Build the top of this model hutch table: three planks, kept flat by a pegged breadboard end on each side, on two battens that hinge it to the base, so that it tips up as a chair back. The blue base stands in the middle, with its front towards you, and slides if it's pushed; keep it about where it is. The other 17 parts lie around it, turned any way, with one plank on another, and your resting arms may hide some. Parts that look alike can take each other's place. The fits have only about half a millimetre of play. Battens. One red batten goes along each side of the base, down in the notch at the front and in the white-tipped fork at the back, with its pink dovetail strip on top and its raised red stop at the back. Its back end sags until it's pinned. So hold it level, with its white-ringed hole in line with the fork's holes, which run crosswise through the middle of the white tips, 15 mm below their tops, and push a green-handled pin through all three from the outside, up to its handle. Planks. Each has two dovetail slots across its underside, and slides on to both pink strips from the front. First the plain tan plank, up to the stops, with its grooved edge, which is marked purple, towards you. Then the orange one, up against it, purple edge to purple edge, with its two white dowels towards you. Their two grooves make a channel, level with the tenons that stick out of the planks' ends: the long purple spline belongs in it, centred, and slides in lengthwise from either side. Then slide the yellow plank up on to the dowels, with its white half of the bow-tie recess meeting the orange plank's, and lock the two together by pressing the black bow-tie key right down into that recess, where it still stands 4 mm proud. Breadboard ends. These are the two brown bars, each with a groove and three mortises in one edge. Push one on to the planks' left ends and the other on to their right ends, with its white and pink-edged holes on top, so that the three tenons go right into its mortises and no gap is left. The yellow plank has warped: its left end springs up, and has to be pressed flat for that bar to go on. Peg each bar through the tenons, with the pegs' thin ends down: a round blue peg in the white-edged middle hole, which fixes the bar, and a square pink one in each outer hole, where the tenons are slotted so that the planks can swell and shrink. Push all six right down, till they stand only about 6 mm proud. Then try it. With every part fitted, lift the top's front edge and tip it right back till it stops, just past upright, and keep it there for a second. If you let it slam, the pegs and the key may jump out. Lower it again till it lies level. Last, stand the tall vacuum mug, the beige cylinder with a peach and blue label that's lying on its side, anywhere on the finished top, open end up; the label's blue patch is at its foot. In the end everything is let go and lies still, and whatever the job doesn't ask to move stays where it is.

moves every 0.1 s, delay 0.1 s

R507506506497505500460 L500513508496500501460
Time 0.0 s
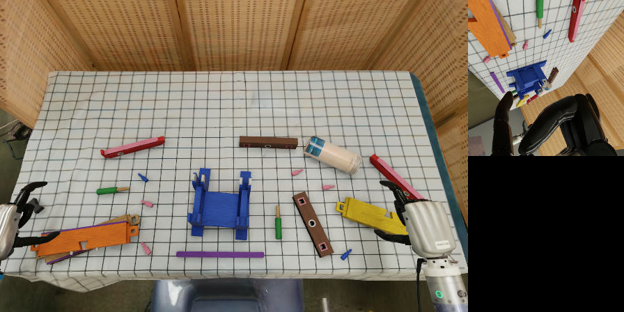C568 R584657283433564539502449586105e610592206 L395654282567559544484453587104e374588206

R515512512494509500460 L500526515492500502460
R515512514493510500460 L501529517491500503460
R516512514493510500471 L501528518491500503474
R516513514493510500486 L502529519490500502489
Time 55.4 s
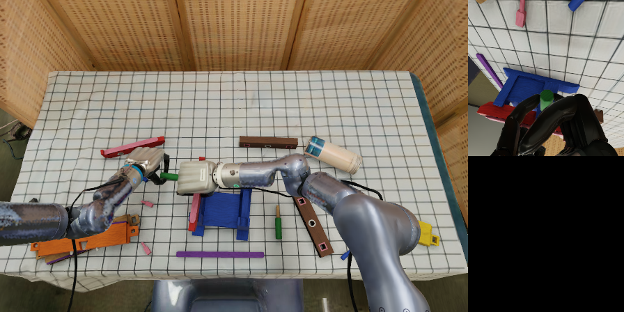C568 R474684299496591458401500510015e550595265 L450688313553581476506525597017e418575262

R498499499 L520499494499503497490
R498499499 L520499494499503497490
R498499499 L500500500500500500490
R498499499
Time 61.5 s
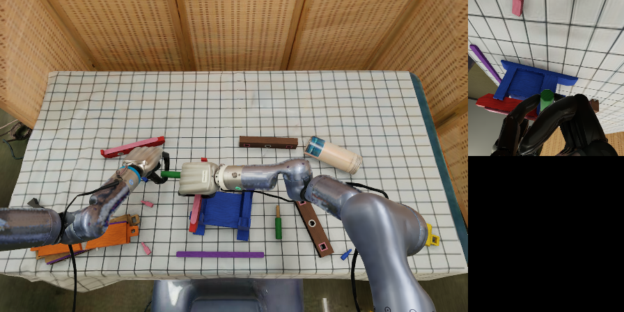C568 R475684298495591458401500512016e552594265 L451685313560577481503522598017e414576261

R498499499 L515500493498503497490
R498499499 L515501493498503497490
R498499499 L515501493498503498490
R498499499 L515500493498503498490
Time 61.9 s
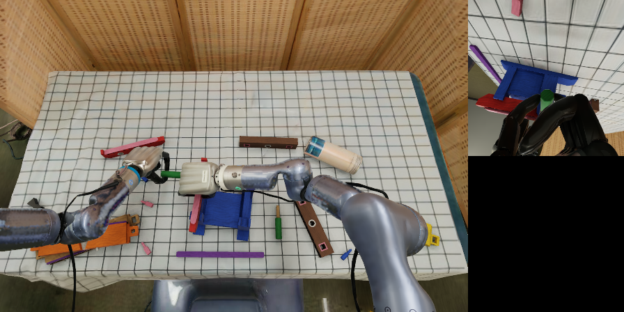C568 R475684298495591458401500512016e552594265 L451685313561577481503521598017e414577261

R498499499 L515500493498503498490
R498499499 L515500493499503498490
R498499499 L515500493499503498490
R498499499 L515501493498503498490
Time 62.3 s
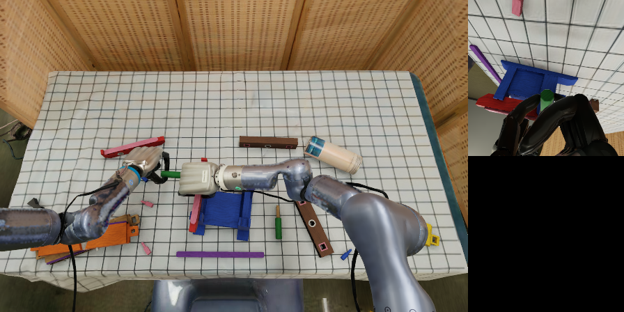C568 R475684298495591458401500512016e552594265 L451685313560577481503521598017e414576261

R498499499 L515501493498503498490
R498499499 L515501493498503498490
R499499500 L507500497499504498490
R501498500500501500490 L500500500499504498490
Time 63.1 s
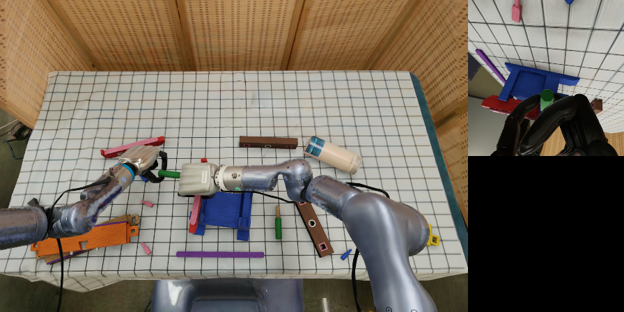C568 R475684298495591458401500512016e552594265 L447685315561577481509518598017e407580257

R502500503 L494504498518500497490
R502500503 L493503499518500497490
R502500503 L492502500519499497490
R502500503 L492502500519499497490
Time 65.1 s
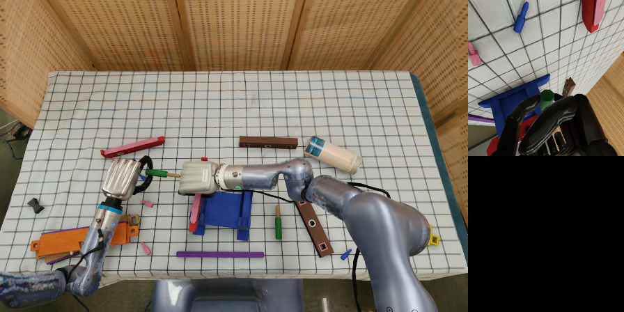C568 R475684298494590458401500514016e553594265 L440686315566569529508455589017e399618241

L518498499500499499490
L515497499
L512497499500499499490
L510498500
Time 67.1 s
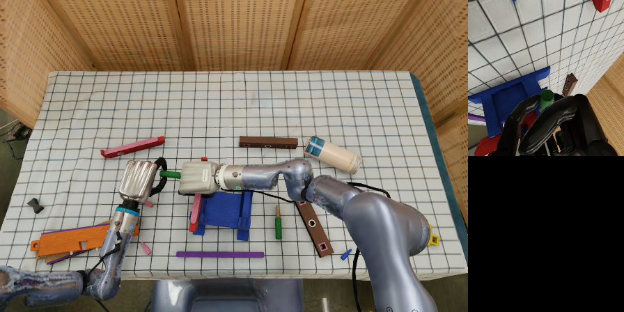C568 R475684298494590458401500514016e553594265 L450686314566569530506455589017e402620242

L508500498
L508500498
L506500499
L505500499
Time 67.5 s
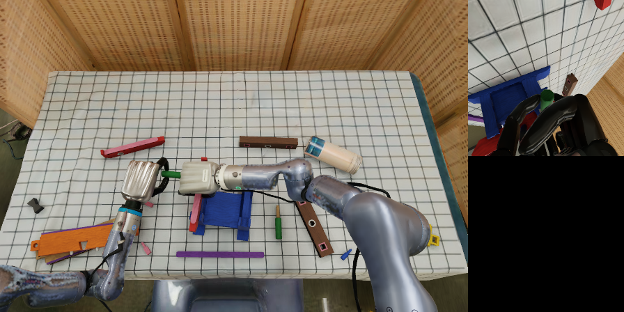C568 R475684298494590458401500514016e553594265 L452686314566569530506455589017e403620242

L504499499
L504499499
L504499499
L504499499
L504499499
L503499499
L503499499
L502500499
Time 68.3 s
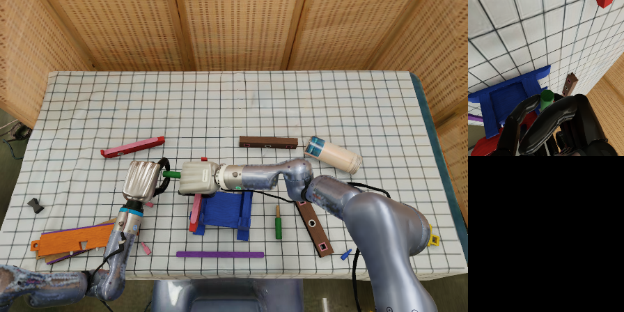C568 R475684298494590458401500514016e553594265 L452686314566569530506455589017e403621242

hold
hold
L497501501
L497501501
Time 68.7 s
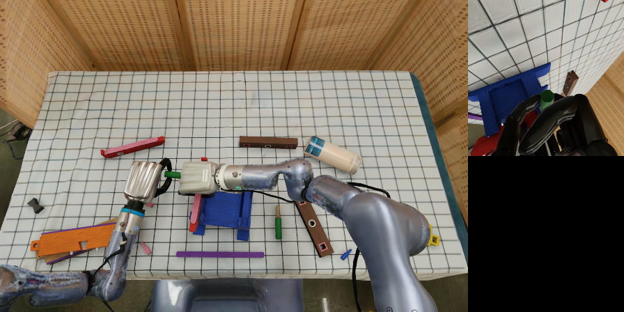C568 R475684298494590458401500514016e553594265 L453685314567568530506455589017e404621242

L497501501
L497501501
L498501501
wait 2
L501500500
L503500499
L506500499
L508500499
L507500499
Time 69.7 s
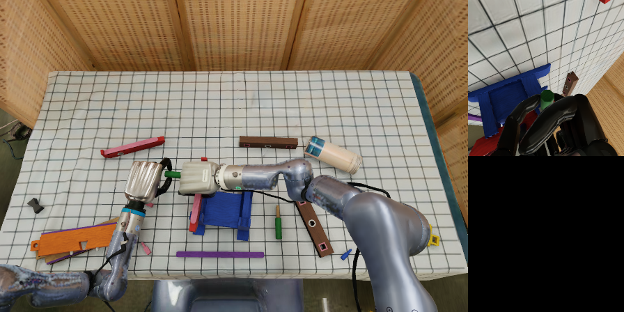C568 R475684298494590458401500514016e553594265 L454686314566569530506455589017e404621242

L506499499
L505499499
L505499499
L506499499
L506499499
L505499499
L505499499
L505499499
L505499499
L505499499
L504499499
L504499499
L504499499
L504499499
L504499499
L504499499
L503499499
L503499499
L503499499
L503499499
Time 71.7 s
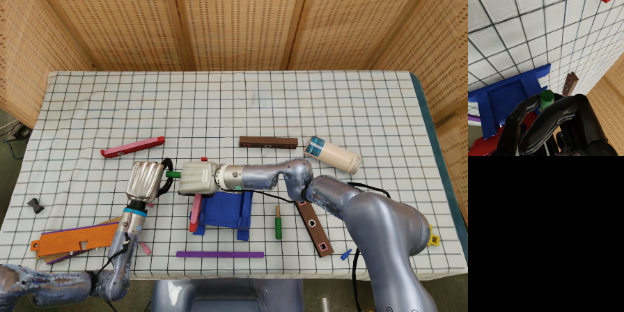C568 R475684298494590458401500514016e553594265 L455686314566569530506455589017e405622243

L503499499
L503499499
L503499499
L503499499
L503499499
L503499499
L502499499
L502499499
L502499499
L502499499
L505500499
L508500499
L509500498
L507500498
L497501500
L496501500
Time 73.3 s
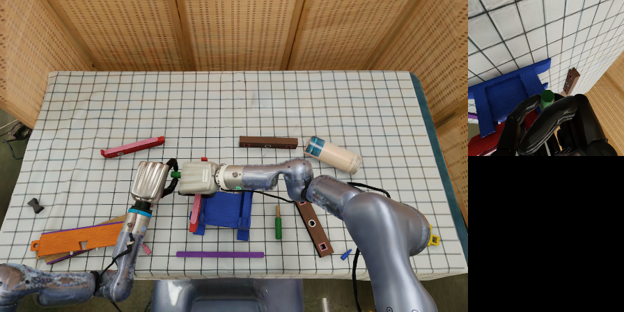C568 R475684298494590458401500514016e553594265 L458685313567568529507455589017e406622243

L496502500
L496502500
L496502500
L496501501
L496501501
L496501500
L497501500
L497501500
L498501500
hold
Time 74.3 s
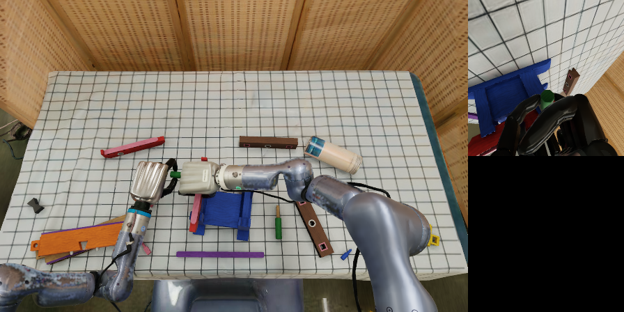C568 R475684298494590458401500514016e553594265 L458685313567568530506455589017e406622243

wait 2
R500500500500500500514 L502501500
R500500500500500500510 L506501500
R500500500500500500508 L506500499
L508499499
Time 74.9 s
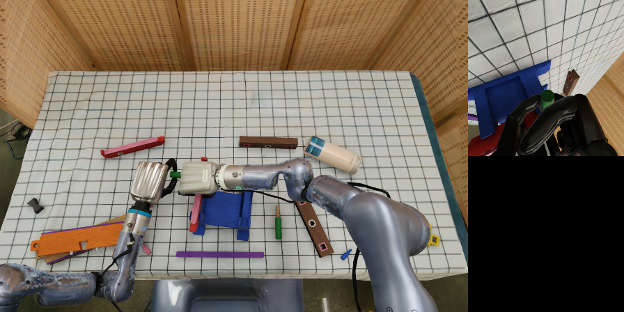C568 R475684298494590458401500514016e553594265 L457686313566569530506455589017e406623243

L511499499
L511499499
L508499499
L506499499
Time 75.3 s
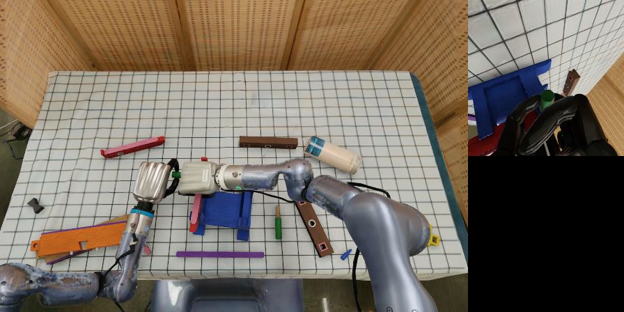C568 R475684298494590458401500514016e553594265 L459686313565569530506455589017e407623243

L506499499
L506498499
L506498499
L506499499
L504499500
L502499500
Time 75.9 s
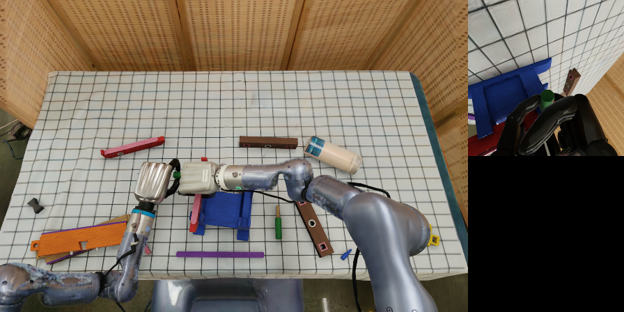C568 R475684298494590458401500514016e553594265 L460686313566569530506455589017e407623243

hold
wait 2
L503500500
L506500499
L506500499
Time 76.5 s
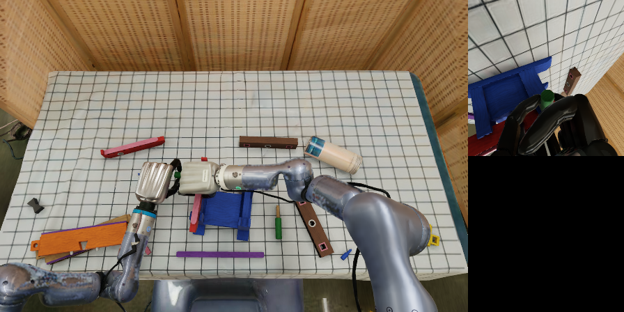C568 R475684298494590458401500514016e553594265 L461686313566569530506455589017e407623243

L505500500
L504500500
L504500499
L504500499
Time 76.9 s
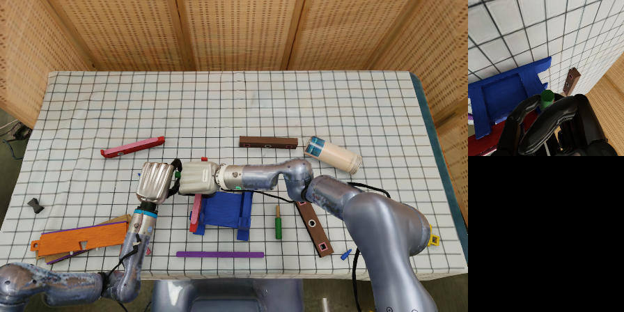C568 R475684298494590458401500514016e553594265 L461686313566569531506455589017e408624243

L504500499
L504500499
L504500499
L504500499
L504500499
L504500499
L504500499
L504500499
L504500499
R500499500500500500514 L504500499500500500522
R500499500500500500514 L504500499500500500522
R499493499500500500508 L504500499500501500513
R499486499 L496500502
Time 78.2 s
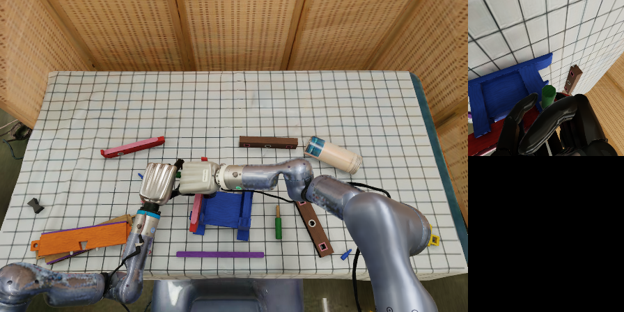C568 R476683298494590458401500514025e553593265 L463686312567568530506455589027e408624243

R498482501 L491494503
R498482501 L489488503
R499482500 L488485502
R499482500 L488485502
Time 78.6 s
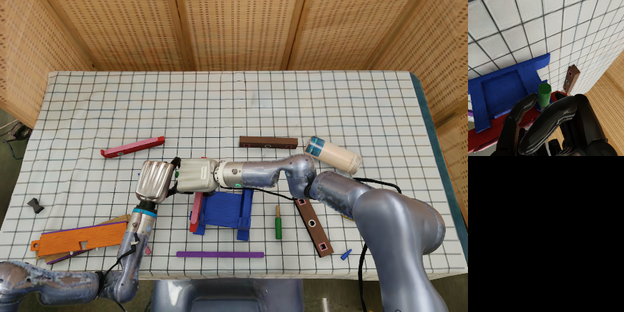C568 R475676298494590458401500514025e554587265 L461682313566569529507455589027e406621244

R499489501 L492491502
R499496501 L495496502
L498499501
L498500501
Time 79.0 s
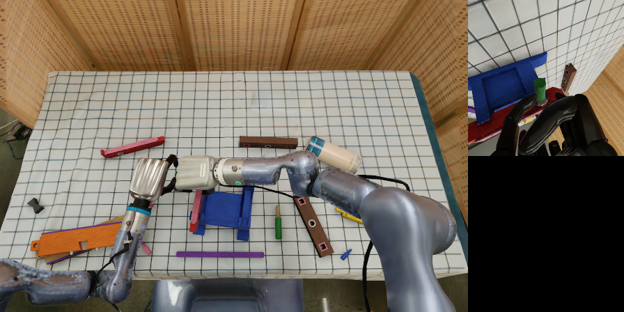C568 R475674298494590458401500514026e555584264 L459680313566569530507455589027e404618244

L498500500
L498500500
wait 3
R502492499499504503505 L492497504499498501500
R504484497497508505505 L485494508497497502500
R507484497495511507500 L478499516494494505500
R507487497494512508500 L475505520491493507500
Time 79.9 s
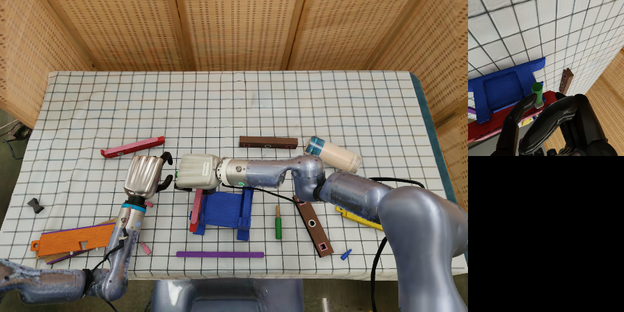C568 R476669298485589456403494523027e561583263 L452679317561573530503459591027e402615246

R507491497495510506500 L481504517492494505500
R507491498495510506500 L481504518493494505500
R508489499495512508500 L478507520492493506500
R508491500495511507500 L479506519493493506500
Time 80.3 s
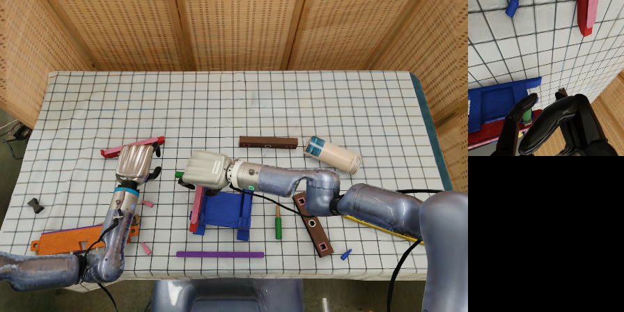C568 R479665297471584454407488536027e570585261 L444682323553580527498470595027e401609249

R508491500494511506500 L479506519492493506500
R510490502495512507500 L477508521491493506500
R510492502495511506500 L480505519493494505500
R510493502494512506500 L481506519493493505500
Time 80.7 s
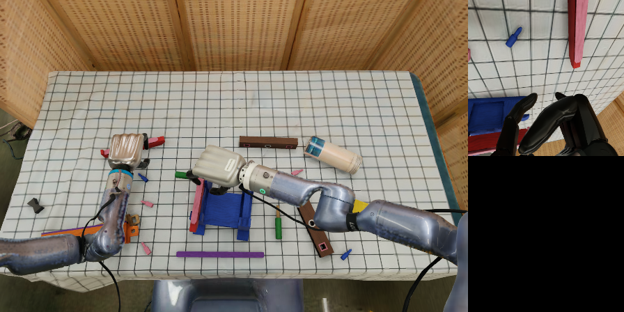C568 R483661298457578455416483551027e580590255 L434685330543588522490481598027e404604253

R510492503494513507500 L478509521491492506500
R509494502494511507500 L482506519493493505500
R509494502494511506500 L483506519493494505500
R511494504494513506500 L480510521491493506500
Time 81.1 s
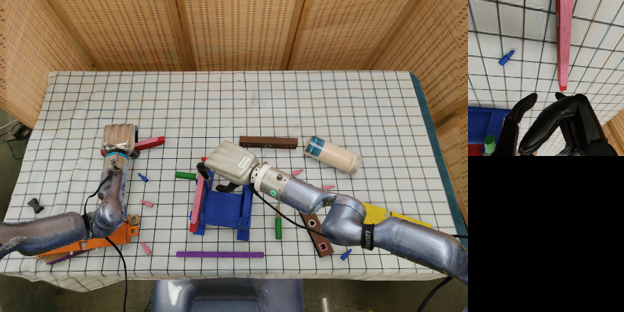C568 R488658301444573460427480565027e588596249 L424689338532594514480492598027e410601257

R508494502492512507500 L483508518493494505500
R513497505494514506500 L489513513495496503500
R516497507495516506500 L491519509496496503500
R519500509493518506500 L497514505498498501500
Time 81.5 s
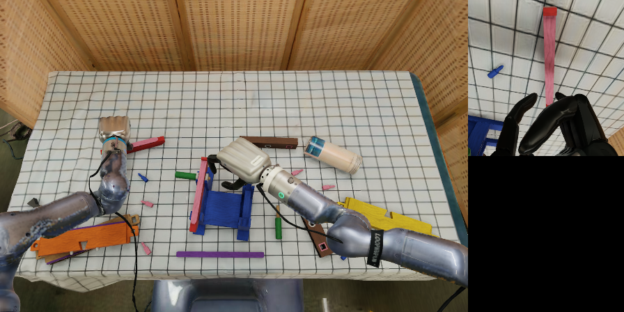C568 R493656303430563467444481581027e590594248 L417694344524597508472499596027e417602260

R518501509493518506500 L502505501
R518504508493518505500
R519505507494518505500
R518506507494518504500
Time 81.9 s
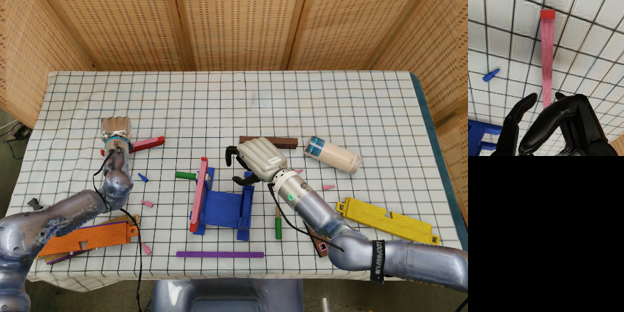C568 R500657307418554481468485594027e590593248 L417695345525596508472499596027e419604260

R517509506493519504500
R516511505493518504500
R517512504493518503500
R518514503493519502500
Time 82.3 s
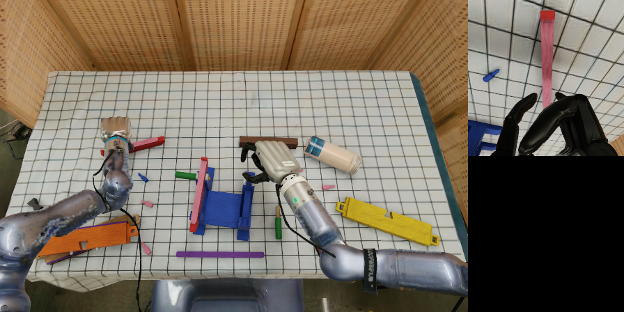C568 R508661310413549499495493600027e588597249 L417695345525597508472499596027e419604260

R516514502493519502500
R516515500493518502500
R516516500493518501500
R515518497493519501500
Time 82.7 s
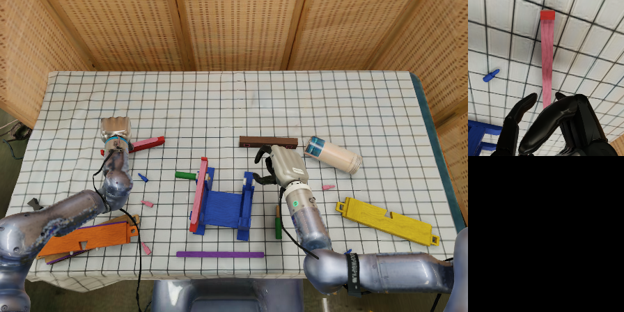C568 R514666311414548515518502598027e584602251 L417695345525597508472499596027e419604260

R515518495493519500500
R515520492493518500500
R514520491493518500500
R513521488492519499500
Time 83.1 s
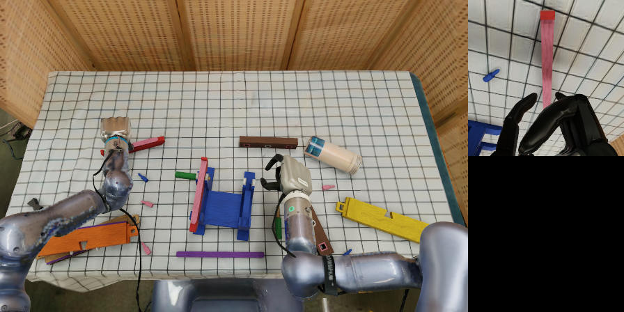C568 R521674309420550532544512589027e577610253 L417695345525597508472499596027e419604260

R512520486491519499500
R511520483491518499500
R511519481492518498500
R510519478492518498500
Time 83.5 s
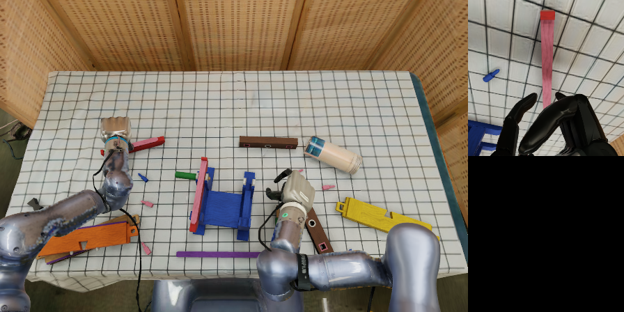C568 R526682303431556546565520573027e568619253 L417695345525597508472499596027e419604260

R509519475491518498500
R508518473491518497500
R507517471490517497500e474507502
R505516468490517497500e475503503
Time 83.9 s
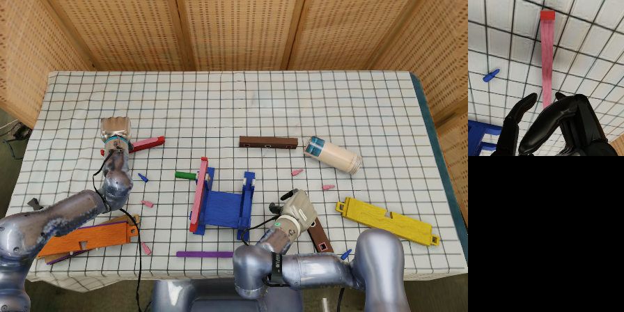C568 R530689293446564555582525551027e558626252 L417695345525597508472499596027e419604260

R505514467490516496500
R502509479494510498500
R502507482495509498500
R501507480495509498500e486494505
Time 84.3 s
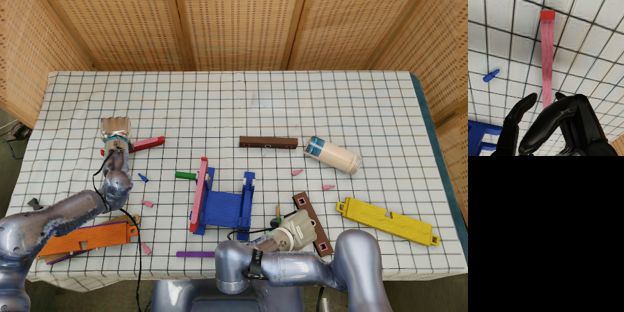C568 R532694283460572557591527531027e550627252 L417695345525597508472499596027e419604260

R500508479494508498500
R501506485495506498500
R501507491497504499500
R500509494e494494505
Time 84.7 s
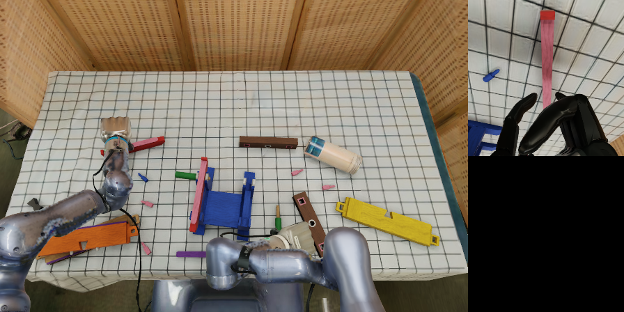C568 R532696276468576556595526519027e546626253 L417695345525597508472499596027e419604260

R500510496499501500500e494491506
R501508497
R501507498499501499500
R500508497
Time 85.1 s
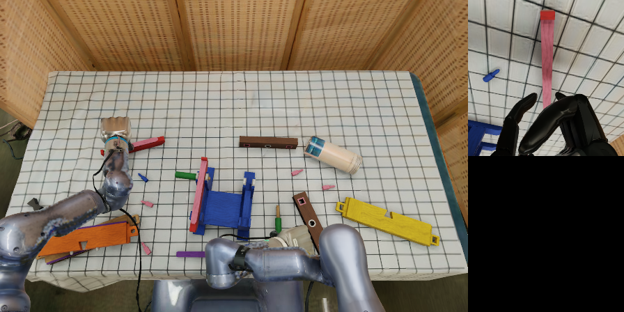C568 R532700275469577556595526517027e545624254 L417695345525597508472499596027e419604260

R500508496499501500500e493492505
R500505497e493487508
hold
hold
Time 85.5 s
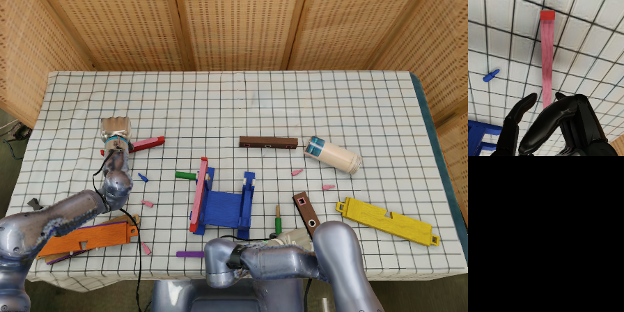C568 R532702274470578555595526516027e543622256 L417695345525597508472499596027e419605260

hold
hold
R499509502 L500508500
R498517503 L499514500
R498513501 L500512498
